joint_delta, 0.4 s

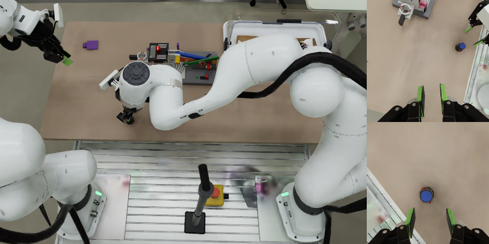R joints 19 31 56 -104 -41 133 41, 267 227 87, 15 20 -97, 81 -59 0, 56. L joints 14 -28 7 -133 -24 98 94, 389 434 250, -1 -44 -90, -92 -35 18, 30. Camera -208 25 1051, 42 1 -91, 2 -100 0

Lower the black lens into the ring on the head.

R519522485515481502501501 L501499500502506497491500
